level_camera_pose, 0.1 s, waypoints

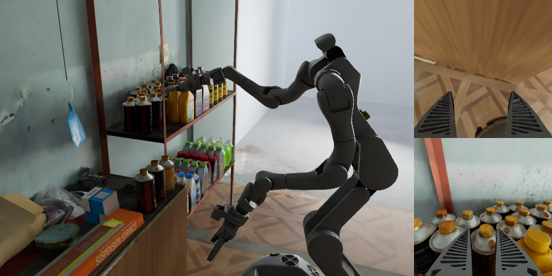R -239 504 2168, -88 33 33, 35 1 94, 55. L 20 1029 1406, -50 86 8, 14 -2 99, 119. Base. Camera 706, 0 34 94, 100 0 0
R440626792412533533535501594055 L505757602450586508514498599119 B500500500

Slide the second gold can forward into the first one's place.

R438628793412533533535501594056
